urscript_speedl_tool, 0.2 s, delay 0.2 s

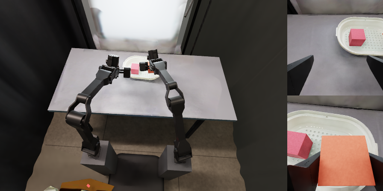R 81 853 785, -6 71 70, 100 0 8, 53. L -149 771 667, 6 66 75, 100 -1 -7, 86. Camera 972, 2 85 53, 100 -3 0

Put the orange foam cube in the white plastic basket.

speedl(in_tool([-0.070, -0.002, 0.099, -0.01, 0.00, 0.01]), a=5) # right
rq_move(159) # right
speedl(in_tool([0.000, 0.000, 0.000, 0.00, 0.00, 0.00]), a=5) # left
rq_move(0) # left
